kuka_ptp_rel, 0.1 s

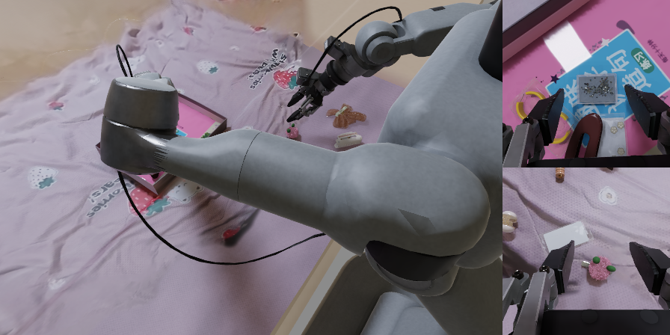R joints -68 17 9 127 67 -42 11, 404 -210 107, 51 29 -81, 55 -83 5, 58. L joints -26 -77 97 -59 -118 29 -11, 696 47 36, 40 -17 -90, -49 -87 -6, 60. Camera 18 476 858, 37 -49 -79, -79 -61 0

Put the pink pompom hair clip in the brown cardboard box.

R: PTP_REL {A1 12.68, A2 0.17, A3 -12.89, A4 -3.08, A5 -2.07, A6 0.01, A7 -6.31}
R: GRIP(56.4)
L: PTP_REL {A1 -2.16, A2 4.69, A3 0.42, A4 -6.76, A5 0.96, A6 -2.03, A7 -1.59}
L: GRIP(60.2)
